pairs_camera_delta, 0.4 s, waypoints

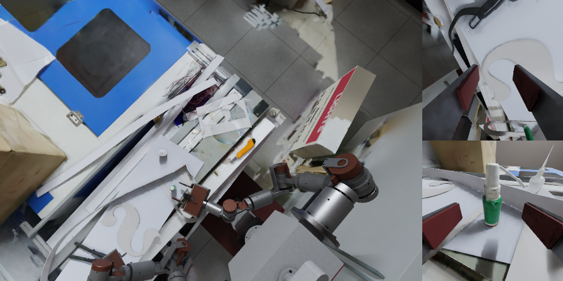R -173 268 1182, -87 -32 36, 39 -91 14, 78. L -412 582 1089, 0 16 99, -56 -82 13, 44. Camera 1271, 0 -16 -99

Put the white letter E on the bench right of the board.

R: position x=+78 y=-48 z=-37 rotation rx=-2.2 ry=+15.5 rz=-9.9 grip=-1 | L: position x=+0 y=+0 z=+0 grip=+1
